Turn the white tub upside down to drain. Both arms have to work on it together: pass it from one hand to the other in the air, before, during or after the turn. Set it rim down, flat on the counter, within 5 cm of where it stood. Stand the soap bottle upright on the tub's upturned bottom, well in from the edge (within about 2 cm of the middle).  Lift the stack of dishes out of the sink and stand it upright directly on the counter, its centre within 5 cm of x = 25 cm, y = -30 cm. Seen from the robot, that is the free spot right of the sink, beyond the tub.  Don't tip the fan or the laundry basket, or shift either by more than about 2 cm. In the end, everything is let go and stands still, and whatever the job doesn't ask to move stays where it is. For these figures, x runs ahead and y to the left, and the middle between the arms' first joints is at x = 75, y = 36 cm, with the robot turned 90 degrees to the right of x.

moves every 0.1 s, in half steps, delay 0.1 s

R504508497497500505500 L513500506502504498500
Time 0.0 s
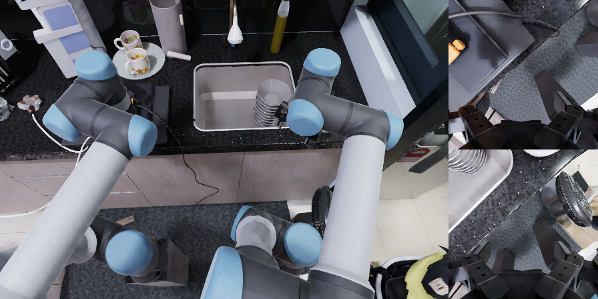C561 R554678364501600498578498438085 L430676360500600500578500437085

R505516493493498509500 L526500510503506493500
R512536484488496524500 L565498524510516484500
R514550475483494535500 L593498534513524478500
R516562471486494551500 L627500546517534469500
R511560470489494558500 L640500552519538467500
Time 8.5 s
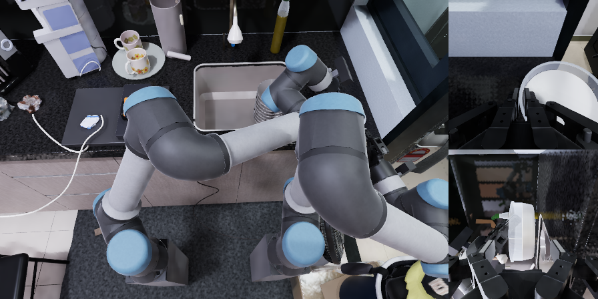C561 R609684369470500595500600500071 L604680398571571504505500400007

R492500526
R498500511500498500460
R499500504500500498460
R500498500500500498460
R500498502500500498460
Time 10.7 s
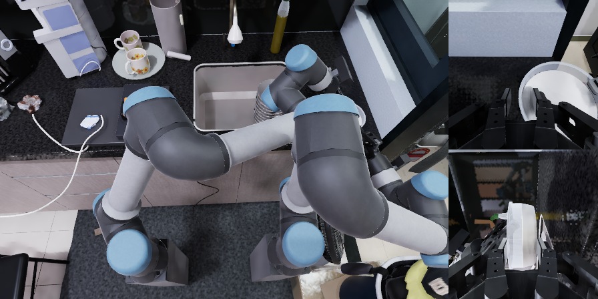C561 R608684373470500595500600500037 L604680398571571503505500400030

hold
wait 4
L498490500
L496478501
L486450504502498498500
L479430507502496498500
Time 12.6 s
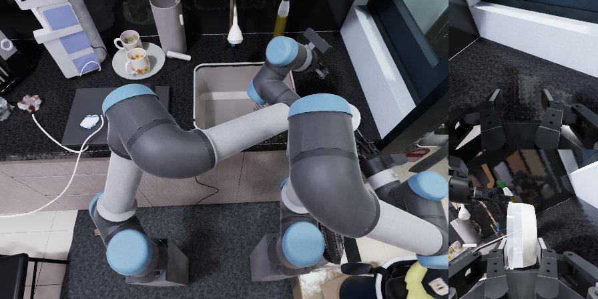C561 R606684372469500595584547527037 L584667428563562546555505417053

R489506496536500387490 L438494595507452493512
R489506496536500387490 L438492595507450493507
R489508496539500388490 L438492595509452492512
R491508495539500388490 L438492595509452491507
R491510495537502391490 L438492595509452491512
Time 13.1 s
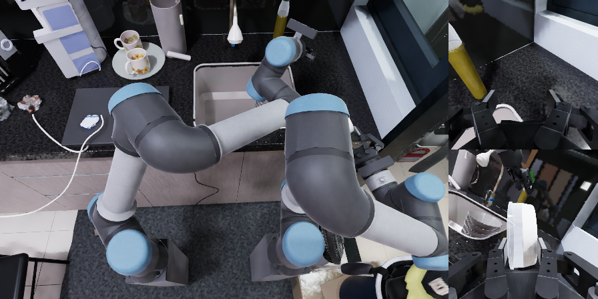C561 R603685371469500595581447526037 L569665451542555572584505447068

R491512495535502393490 L438490595507452491507
R491516495532502400490 L440490591507454493512
R491520495530500408490 L441490588507454493506
R493534497523500429490 L456494566507466495507
R493544497518500448490 L469496548505476495500
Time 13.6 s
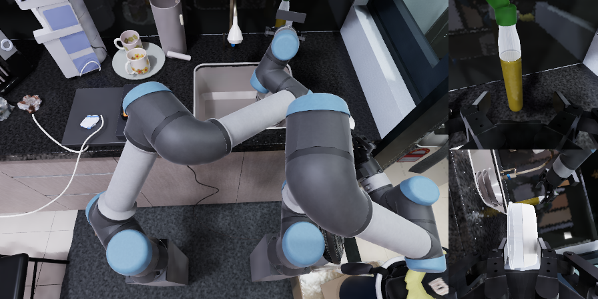C561 R601688370469500595516401505038 L556663471517548586598501480083

R498556498508500476490 L485498521502490498500
R498558498503500491490 L492498511500494498500
R500550500 L496498503
R498538498 L496498503
R498524498 L496498501
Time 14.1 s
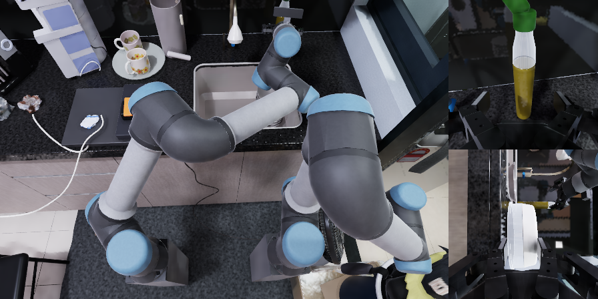C561 R601699370469500595499400500038 L554663475512547587599500487084

R498518498 L496498501
R498510500 L496498501
R498506500
hold
hold
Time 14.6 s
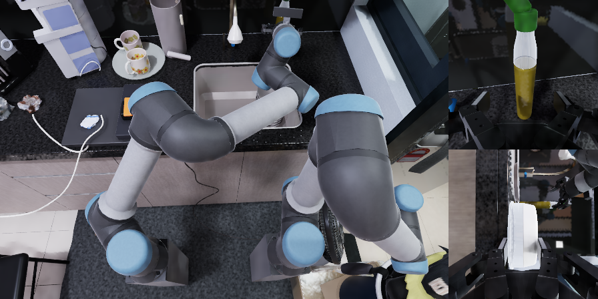C561 R601702370469500595500400500038 L553663475511547587599500487084

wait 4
R498502500500500502518 L503502508
R498502500500500502518 L505508515
R502502488500500500526 L512518535
R506502475500500500522 L516526546
R509484468500500500521 L517524558500500502495
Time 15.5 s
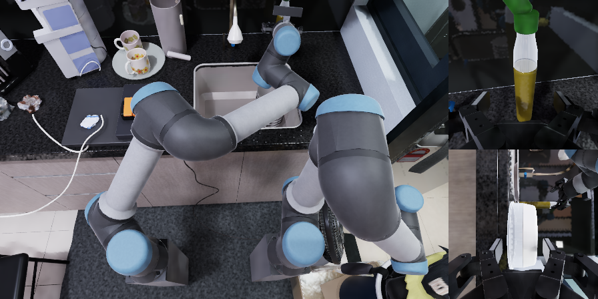C561 R601702370469500595500400500055 L554664478511547588599500488084

R507464470498500500514 L514520561500500502495
R504436485496502501519 L512514559498500502490
R500420498496502499509 L511512555498502500494
R495436521498500498509 L508510539498502500493
R491462534 L506510527
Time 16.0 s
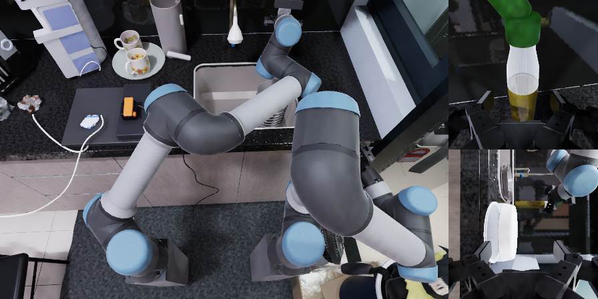C561 R602691366469502595499400502083 L556666492511547588599500488074

R486488541 L504510512
R486494539 L505510507
R488498536 L504510501500500502460
R488498536 L504510501500500502460
R488498536 L502510502498500500460
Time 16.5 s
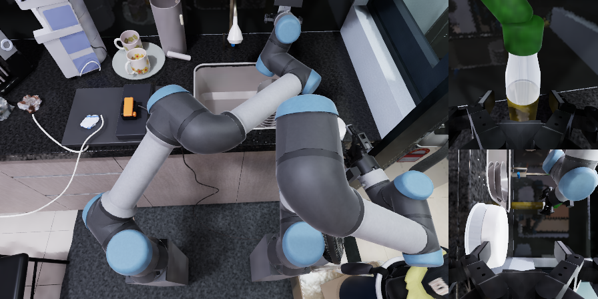C561 R599688374469502595499400502085 L556666494511546588599500488065

R488500536 L506510501498500500471
R491500530 L504506499498500500487
R494500523 L502506500500500502491
R505494491 L502506500500502500491
R513488466 L502506500500500500491
